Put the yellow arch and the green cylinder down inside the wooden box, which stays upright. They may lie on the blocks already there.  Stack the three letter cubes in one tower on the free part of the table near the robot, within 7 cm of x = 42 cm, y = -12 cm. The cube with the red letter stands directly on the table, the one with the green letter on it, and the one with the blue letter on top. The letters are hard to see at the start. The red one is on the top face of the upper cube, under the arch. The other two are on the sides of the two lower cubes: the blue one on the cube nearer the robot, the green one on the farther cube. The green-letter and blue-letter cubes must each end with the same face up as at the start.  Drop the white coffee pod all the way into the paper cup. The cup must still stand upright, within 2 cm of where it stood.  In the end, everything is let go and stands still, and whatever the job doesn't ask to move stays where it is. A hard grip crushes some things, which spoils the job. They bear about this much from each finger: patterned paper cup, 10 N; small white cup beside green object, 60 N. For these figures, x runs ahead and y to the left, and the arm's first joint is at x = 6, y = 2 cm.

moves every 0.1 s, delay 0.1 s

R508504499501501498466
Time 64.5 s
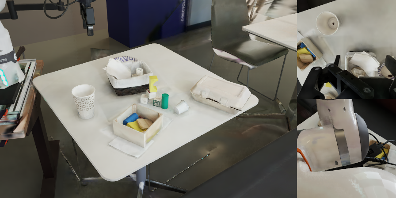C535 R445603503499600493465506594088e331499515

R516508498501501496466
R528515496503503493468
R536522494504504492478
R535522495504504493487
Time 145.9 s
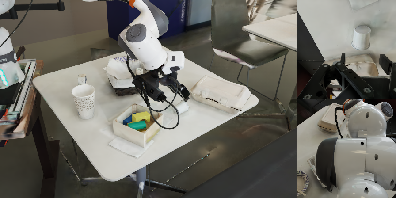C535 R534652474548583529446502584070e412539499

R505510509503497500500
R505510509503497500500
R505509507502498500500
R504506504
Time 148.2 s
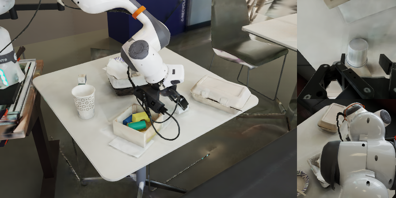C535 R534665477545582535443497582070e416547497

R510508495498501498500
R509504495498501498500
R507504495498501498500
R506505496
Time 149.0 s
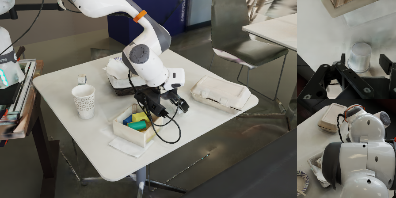C535 R535668477546582534442498582069e417550497

R503504497498501499460
R503503498499501499460
R502503499499501499460
R501502499500500500460
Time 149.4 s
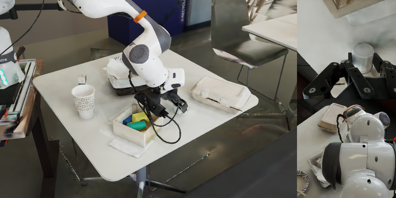C535 R536668476547582533443500582046e417550497

R500502499500500500460
R500502500500500500460
R499502500
R499502500
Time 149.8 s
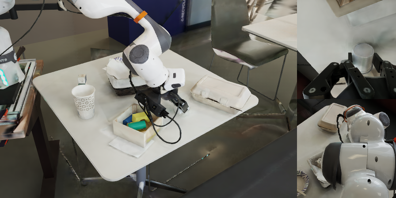C535 R536668476547582533443500582046e417550497

R499502500
R499502500
R499491500
R499479500
R491469499496500507490
R483459499492501514490
R469455500490501518490
R456455504490502519490
R445460504491502518490
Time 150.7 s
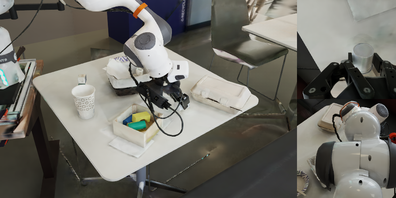C535 R534660475539589525443502582046e416545502

R436466502492503518490
R430470500493503519490
R428471500493504519490
R443475502496504514490
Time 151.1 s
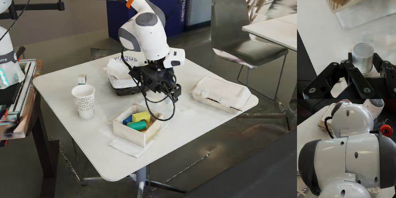C535 R523655474527595517443502582046e412536508

R444474504495504514490
R441474503494504515490
R436472502492504517490
R434470503492504517490
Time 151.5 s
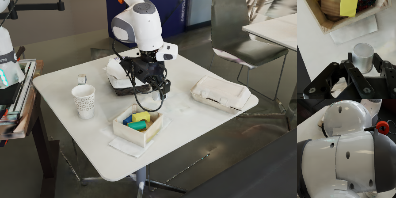C535 R511651473515598510443501582046e408529512

R433469503492504517490
R432469502492505517490
R431469501492505517490
R432469501491505517490
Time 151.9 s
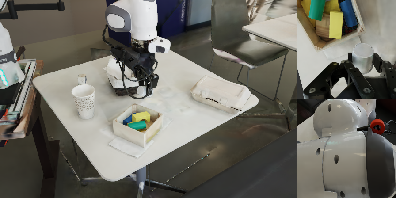C535 R497646472500600500444500583046e403522517

R432469501491505517490
R433469502491506516490
R434470502491506516490
R434470501490506516490
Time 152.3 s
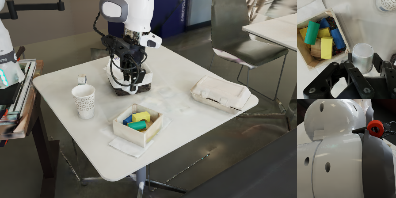C535 R480641472482598490445498583046e397517521

R434470500490505516490
R434469500490505515490
R435469500490505515490
R434471499489506515490
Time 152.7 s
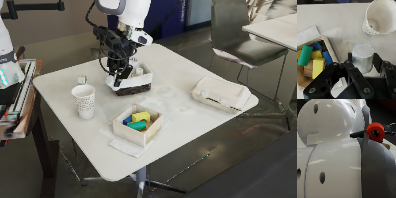C535 R467636471468593482446497584046e393513522

R436474499489505514490
R441477499490505512490
R452480500492505509490
R458486500492505509490
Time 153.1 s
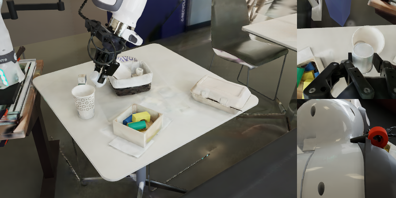C535 R452632471454585475447497585046e388510523

R463490499491505510490
R466493498490504510490
R470495498490504509490
R476495497491504507490
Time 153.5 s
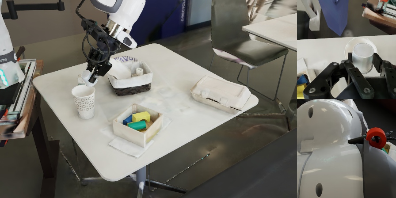C535 R446633471448580472448496586046e388510524

R481495496492503506490
R484495496492503506490
R486496496492503506490
R487496496492504506490
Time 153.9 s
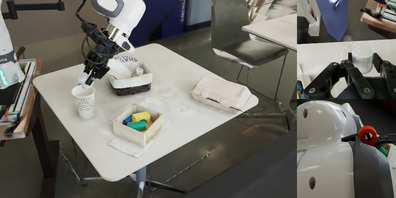C535 R443635471443577469449496586046e390512526

R489495496492504506490
R492492496492503505490
R494489496493503503490
R495486497494503502490
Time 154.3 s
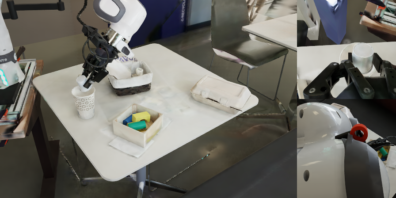C535 R441638471440573468449496586046e393514527

R495485497494503501490
R494484497495504501490
R494484497495504501490
R495486498496503501490
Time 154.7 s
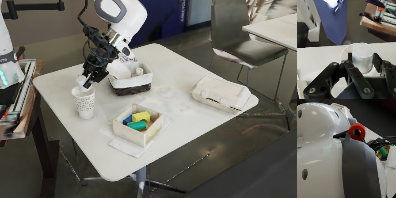C535 R441637471439572467450497586046e394514527

R496490499497502500490
R497493500
R498496501
R498499501
